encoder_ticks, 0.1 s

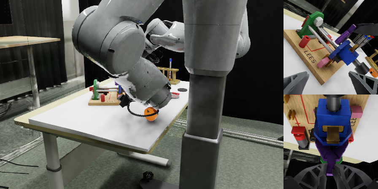R joints -106 -98 103 -116 141 -39 -57, 406 -164 139, 64 32 -70, -45 89 0, 12. L joints 60 -55 15 -95 -74 -41 23, 312 -66 85, 73 -62 -29, -37 -72 59, 54. Camera -139 736 389, 41 -85 -32, -90 -43 0
845,938,3225,724,3654,1609,1394,12,2730,1419,2214,966,1201,1576,2312,54

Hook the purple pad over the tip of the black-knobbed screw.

845,936,3226,731,3656,1616,1399,0,2730,1419,2214,966,1201,1576,2312,55
